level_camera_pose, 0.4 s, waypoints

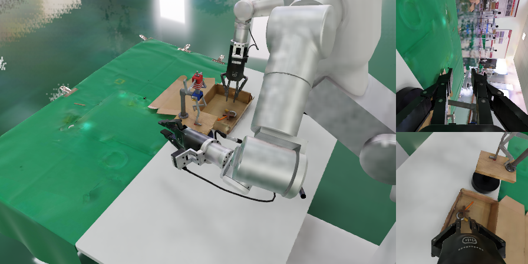R 143 950 1232, -10 95 -29, -99 -6 16, 26. L -112 806 888, -63 27 73, -16 -96 22, 30. Camera 1033, 0 68 73, 100 0 0
R536737558490595471401494516026 L472702472437527573484404522030

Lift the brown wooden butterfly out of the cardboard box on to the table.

R532733550480595476417497556027
